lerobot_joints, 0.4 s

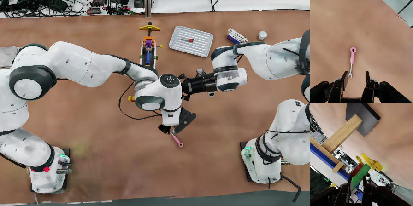R joints 79 -3 -36 -154 122 131 -18, 282 -80 202, 4 93 -37, -75 -21 -63, 25. L joints -29 30 -52 -114 18 134 50, 96 -77 156, -18 -7 -98, -66 75 7, 40. Camera -271 20 1221, 43 -2 -90, -4 -100 0
{"right_j1.pos": 79.3, "right_j2.pos": -3.0, "right_j3.pos": -36.3, "right_j4.pos": -154.1, "right_j5.pos": 122.0, "right_j6.pos": 130.6, "right_j7.pos": -18.1, "right_grip.pos": 29, "left_j1.pos": -29.4, "left_j2.pos": 30.4, "left_j3.pos": -52.3, "left_j4.pos": -114.1, "left_j5.pos": 17.5, "left_j6.pos": 133.8, "left_j7.pos": 50.3, "left_grip.pos": 46}

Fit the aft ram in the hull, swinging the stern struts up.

{"right_j1.pos": 79.4, "right_j2.pos": 4.1, "right_j3.pos": -35.0, "right_j4.pos": -149.3, "right_j5.pos": 127.8, "right_j6.pos": 126.9, "right_j7.pos": -20.7, "right_grip.pos": 29, "left_j1.pos": -43.0, "left_j2.pos": 37.1, "left_j3.pos": -42.8, "left_j4.pos": -105.3, "left_j5.pos": 30.3, "left_j6.pos": 129.8, "left_j7.pos": 45.8, "left_grip.pos": 47}
